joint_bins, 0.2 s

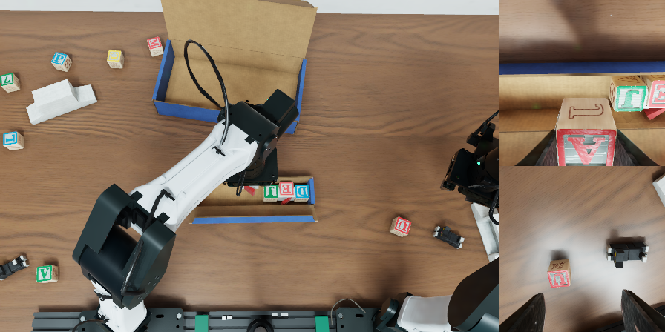R joints -26 92 73 -72 -1 -1, 247 -372 154, 0 0 -100, -44 -90 0, 50. L joints -40 109 86 -65 1 -39, 283 21 105, 0 -3 -100, 1 -100 3, 35. Camera 40 41 903, 32 -2 -95, 0 -100 2

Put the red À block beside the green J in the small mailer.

128 128 128 128 128 128 137 128 131 120 134 128 129 64
